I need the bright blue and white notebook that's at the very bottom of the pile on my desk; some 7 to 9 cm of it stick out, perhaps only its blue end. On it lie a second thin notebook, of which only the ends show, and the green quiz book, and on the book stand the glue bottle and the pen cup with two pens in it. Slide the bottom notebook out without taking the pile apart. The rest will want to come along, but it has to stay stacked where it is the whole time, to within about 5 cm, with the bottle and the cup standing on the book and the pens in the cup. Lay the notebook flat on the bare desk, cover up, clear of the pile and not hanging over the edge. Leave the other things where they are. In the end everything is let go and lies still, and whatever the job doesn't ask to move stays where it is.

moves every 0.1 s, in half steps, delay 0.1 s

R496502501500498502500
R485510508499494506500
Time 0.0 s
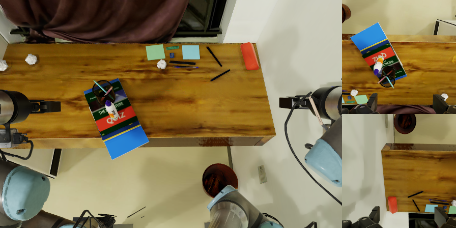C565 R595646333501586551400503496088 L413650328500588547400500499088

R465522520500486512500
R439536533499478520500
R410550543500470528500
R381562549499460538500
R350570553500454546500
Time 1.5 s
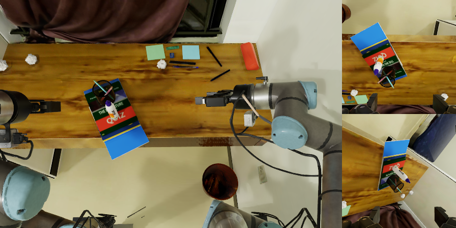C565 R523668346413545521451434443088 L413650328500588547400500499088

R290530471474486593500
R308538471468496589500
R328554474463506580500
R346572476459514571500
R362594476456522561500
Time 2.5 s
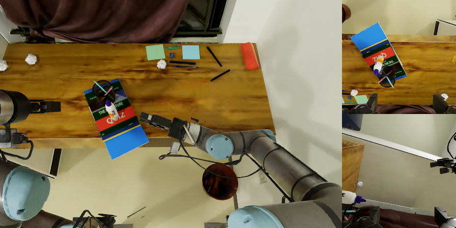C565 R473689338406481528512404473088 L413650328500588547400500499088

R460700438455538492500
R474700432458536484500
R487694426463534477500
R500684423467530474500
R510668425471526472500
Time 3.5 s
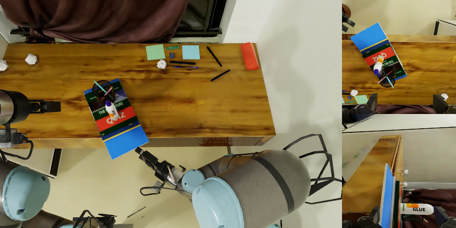C565 R469739320419510558492400506088 L413650328500588547400500499088

R506526485497504494500
R503514490
R503508494
R501504496
R500504498
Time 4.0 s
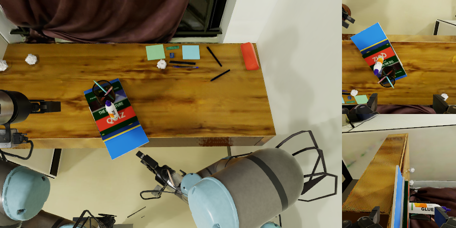C565 R470743317421514559489401508088 L413650328500588547400500499088

hold
hold
hold
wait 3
R491504507502506502482
R482508514504512502482
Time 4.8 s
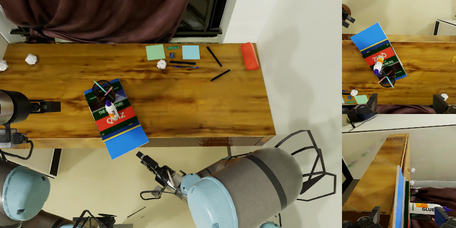C565 R470744317421514560489401508088 L413650328500588547400500499088

R475512519503518504482
R469516524505520505490
R471516522505520505500
R471518524505524507485
R470518526507528507485
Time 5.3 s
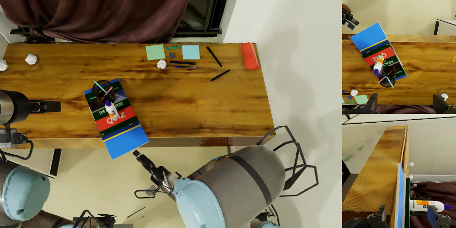C565 R467746319426511566491401507070 L413650328500588547400500499088

R470520528507532507485
R477516523505526507490
R479514525507528507484
R478512527507530507485
R478512531507532507485
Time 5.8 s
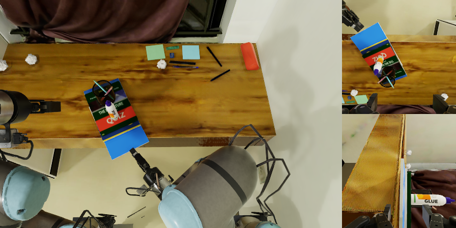C565 R463748323436507577495400505055 L413650328500588547400500499088

R476510533507534507476
R475508535507534507489
R480506532507526507480
R482504528505520505480
R490504519504512502469
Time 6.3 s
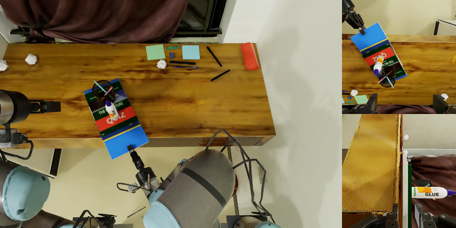C565 R459750328449502586499400501031 L413650328500588547400500499088

R492502513502508502470
R495500507502504500480
R498500504500502500481
R498500502500500500493
R500498502500500500493
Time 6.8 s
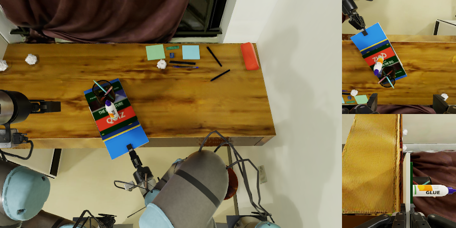C565 R458750330453500588500400500007 L413650328500588547400500499088

R500498502500500500493
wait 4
R500490500498500500493
R500484500494500497493
R500474500491500495493
R498466502487500494493
R498460502485500492493
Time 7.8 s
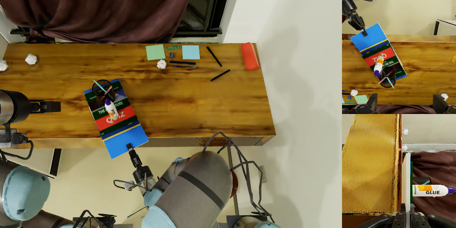C565 R458748330453503588498400502007 L413650328500588547400500499088

R498458502483500492493
R498458504483500492493
R498458504483500492493
R500464502485500492493
R500470502487500494493
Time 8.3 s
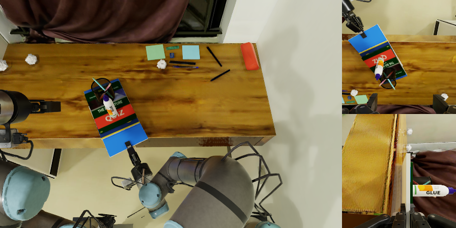C565 R458742331453512588494401510007 L413650328500588547400500499088

R503476494491500495493
R505482489493500495493
R508486483494500497493
R511490479
R511492475496500498493
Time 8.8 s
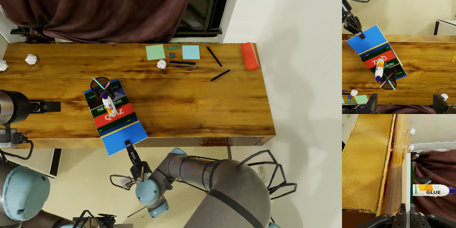C565 R458738330454517587492402515007 L413650328500588547400500499088

R513496477
R511498477
R511498479496500498493
R511498479
R510500481
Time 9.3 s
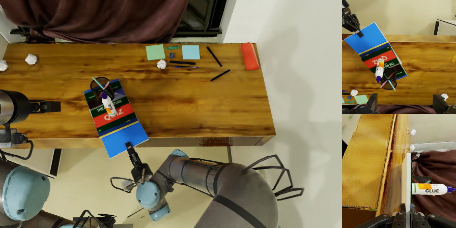C565 R460737328454519587491402517007 L413650328500588547400500499088

R510500481
R508500483
R508500485
R508500487
R508502487498500500493
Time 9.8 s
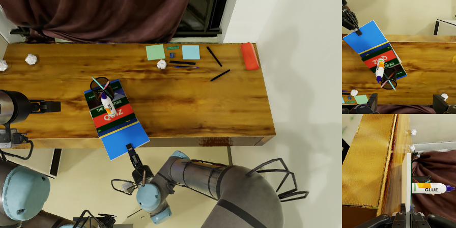C565 R461736326454520586491402517007 L413650328500588547400500499088

R506502487
R505502489
R505502489
R505502489
R505502489498500498493
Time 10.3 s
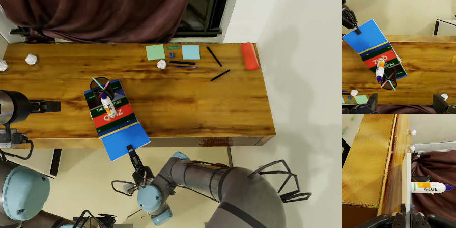C565 R461736324454520586491402518007 L413650328500588547400500499088

R505502489
R505502489
R505502489
R505502489
R505502489
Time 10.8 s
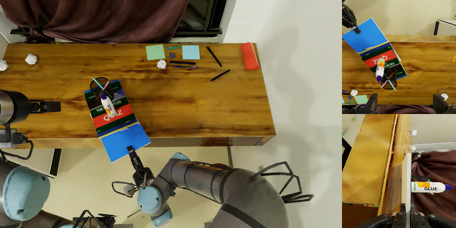C565 R462736323454521586490402518007 L413650328500588547400500499088

R505502491
R505502493
R505502493
R503504494
R502504496
